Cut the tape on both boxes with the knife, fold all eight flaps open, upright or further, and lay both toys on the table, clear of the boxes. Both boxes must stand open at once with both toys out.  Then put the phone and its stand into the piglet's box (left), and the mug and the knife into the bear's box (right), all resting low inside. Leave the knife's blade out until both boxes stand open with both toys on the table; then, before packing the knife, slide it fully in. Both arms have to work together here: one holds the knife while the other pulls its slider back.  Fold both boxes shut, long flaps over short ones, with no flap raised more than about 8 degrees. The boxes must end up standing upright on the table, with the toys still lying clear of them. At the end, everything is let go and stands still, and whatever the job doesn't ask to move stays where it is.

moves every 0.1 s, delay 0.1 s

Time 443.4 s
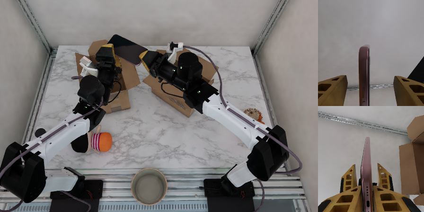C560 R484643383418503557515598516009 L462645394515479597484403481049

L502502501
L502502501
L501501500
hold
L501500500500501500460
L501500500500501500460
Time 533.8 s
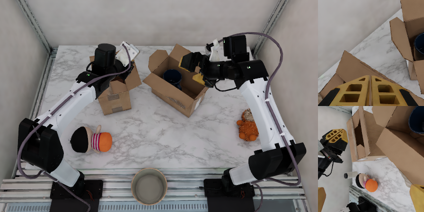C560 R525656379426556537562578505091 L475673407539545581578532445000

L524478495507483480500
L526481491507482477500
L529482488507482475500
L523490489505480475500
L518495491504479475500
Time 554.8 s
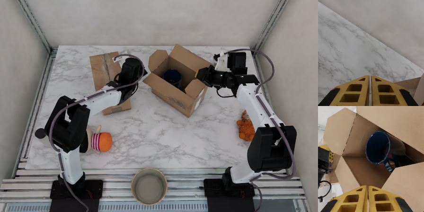C560 R539685396434556550567574505000 L478697421510539591580442516000

R533480520525502493500 L507507527
R537478523530501492500 L507500530503500499500
R539484520531500490500 L508493528503500499500
R541490517530500489500 L510491526502500500500
R542498513529499487500 L513485517
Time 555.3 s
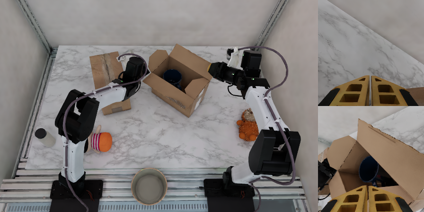C560 R553679403441546566573566520000 L481705428511542590580443517000

R542501510529499486500 L516483508501499501500
R527499507523498488500 L511487501
R524505504521497488500 L509481496500498501500
R524511503521496487500 L508477493500497500500
R524516501518497488500 L506474493500497500500
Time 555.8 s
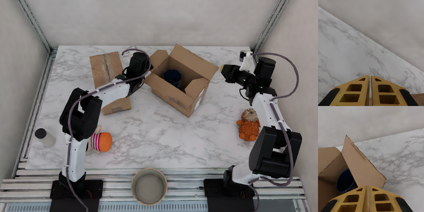C560 R567681406446535577580550534000 L485702432512540591580441515000

R526524499519497486500 L508465493
R523528498521495484500 L510459491
R520535497522493482500 L513454488503498499500
R517538497522492482500 L515451485503498499500
R508534497523491481500 L516451483504501502500
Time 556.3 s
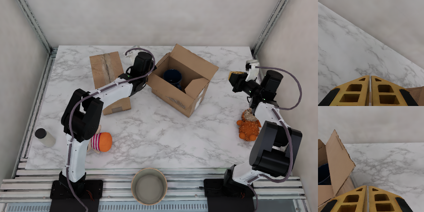C560 R578690404449526582585528544000 L489700429511543590580443518000

R502529496525490480500 L515451483504503505500
R498517498519493485500 L512455485503509509500
R498507500513496491500 L513459486502515513500
R499501501508498495500 L510462488502519517500
R499504500504499497500 L509464489501521519500
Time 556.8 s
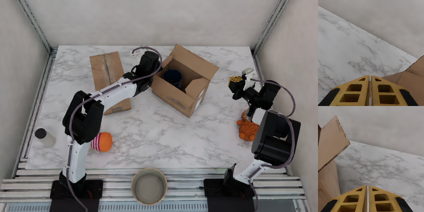C560 R579697404446517582584505554000 L496697426515545588585449511000

R499509499 L508466490501522521500
R499510498 L508469491501522521500
R499510498 L507472490501522522500
R499510498 L506476490500522522500
R499510498 L511481485500521520500
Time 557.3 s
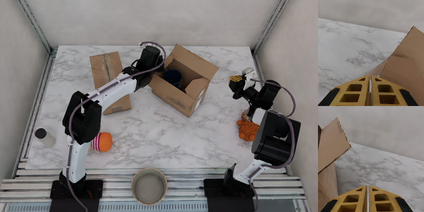C560 R579696404446516582584502555000 L501693424526551582594468490000

R499510499 L517486481499520518500
R499510498 L517497482500513514500
R499511498 L516503484501507510500
R499510498 L516511484500504506500
R499510499 L514518486500502505500
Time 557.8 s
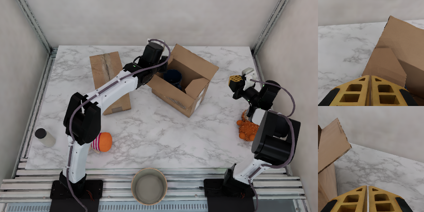C560 R579696404446515583584500555000 L507690420532554578595480474000

R499510499 L509523489500500504500
R499510499 L508522492501498503500
R499510499 L507518495502498502500
R499510499 L506514497502498502500
R499509498 L504510499502498501500
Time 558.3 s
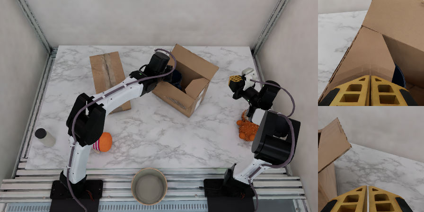C560 R579696404446516583584500555000 L511698415533557575594483472000

R499505499 L501508501502497501500
L499508501502497501500
L498508501501497502500
L498508500500497502500
L498508499499498503500
